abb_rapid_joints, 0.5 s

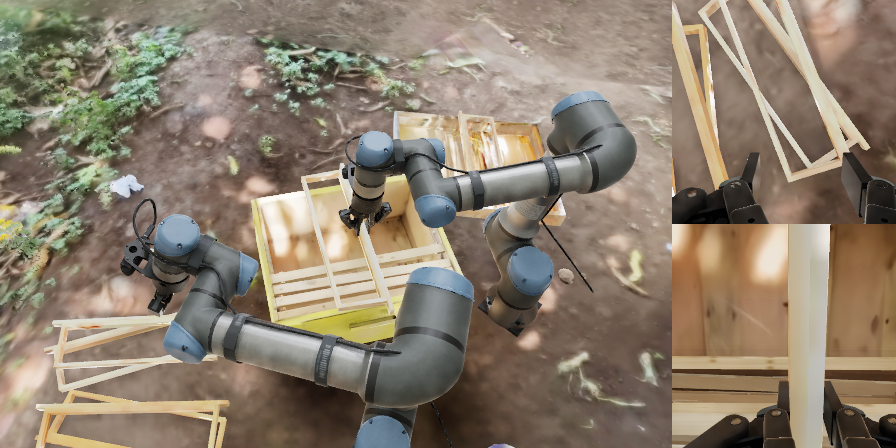R joints -38 -81 -105 -82 88 83, 377 -50 289, 6 1 -100, -53 -85 -4, 23. L joints -63 -86 -99 -64 90 -1, 548 431 337, 32 16 -94, 45 -89 0, 57. Camera -124 580 1349, 42 -44 -79, -73 -69 0
T_ROB_R: MoveAbsJ [-37.9,-81.0,-104.7,-81.9,87.9,83.5], vmax, fine, tool0;
T_ROB_R: g_MoveTo 23.0;
T_ROB_L: MoveAbsJ [-63.3,-85.7,-98.9,-64.4,90.2,-1.1], vmax, fine, tool0;
T_ROB_L: g_MoveTo 56.7;

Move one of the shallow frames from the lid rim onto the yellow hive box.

T_ROB_R: MoveAbsJ [-37.7,-81.1,-106.0,-80.4,87.9,83.7], vmax, fine, tool0;
T_ROB_R: g_MoveTo 0.4;
T_ROB_L: g_MoveTo 56.2;
